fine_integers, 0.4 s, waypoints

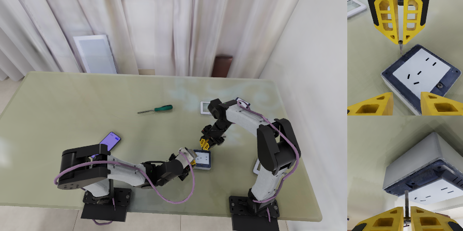R 232 -101 77, -34 41 -85, -75 -66 -2, 6. L 162 -36 88, 61 -64 -46, -73 -69 -1, 23. Camera -128 18 895, 54 4 -84, 7 -100 0
23190,-10066,7697,-25650,11442,7274,575,16187,-3644,8793,21885,-9468,13355,2338

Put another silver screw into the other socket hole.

22565,-10171,7972,-25533,11722,7702,0,16188,-3643,8804,21879,-9462,13359,2378
